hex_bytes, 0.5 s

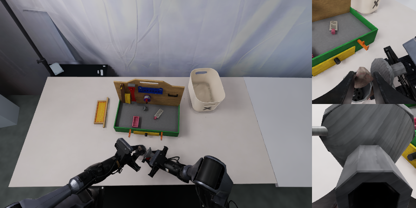R -23 926 191, -76 48 44, 51 1 86, 40. L -68 826 200, 65 54 53, 69 -14 -71, 26. Camera 988, 2 88 48, 100 -2 0

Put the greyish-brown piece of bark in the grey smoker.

800800800800800800FFF7F980E809800800800C94
